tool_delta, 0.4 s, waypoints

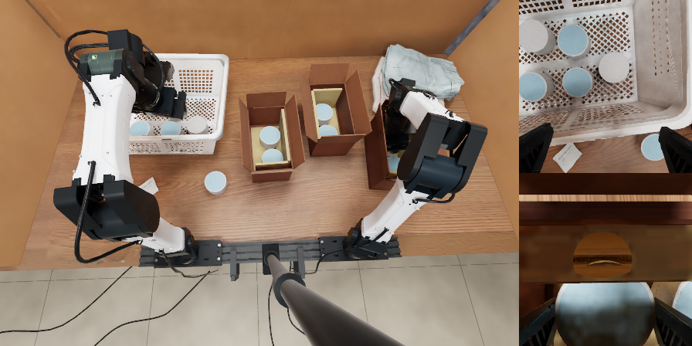R 453 740 377, 40 92 -4, -7 -1 -100, 72. L -249 560 385, 5 95 32, 99 0 -15, 90. Camera 790, 0 94 34, 100 0 0

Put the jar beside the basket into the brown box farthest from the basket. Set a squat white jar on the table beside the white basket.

R499500500500499499459 L507448550507494482501
